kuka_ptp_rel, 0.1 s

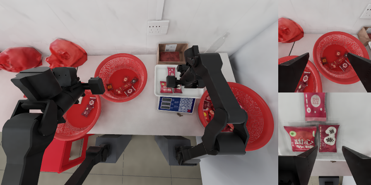R joints 1 114 101 -78 1 3, 375 -223 129, -1 -1 -100, -3 -100 1, 55. L joints 0 69 75 -45 -1 -1, 350 232 297, 77 1 -64, 2 -100 1, 86. Camera 183 -12 660, 28 5 -96, 2 -100 -5

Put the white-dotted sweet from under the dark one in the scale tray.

R: PTP_REL {A1 -0.24, A2 -0.53, A3 0.49, A4 -0.61, A5 0.21, A6 -1.01}
R: GRIP(56.4)
